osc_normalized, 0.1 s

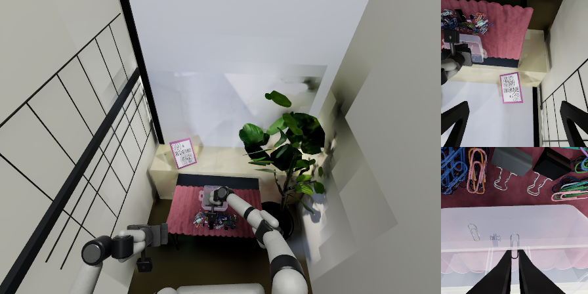R 556 26 37, 32 0 -95, 10 99 3, 7. L 275 251 361, 56 -3 -83, 0 100 -4, 89. Camera -47 22 1173, 67 -3 -74, -3 -100 1

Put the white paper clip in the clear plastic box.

[0.005, 0.002, -0.012, 0.000, 0.000, 0.000, 1.00, 0.000, 0.000, 0.000, 0.000, 0.000, 0.000, -0.97]
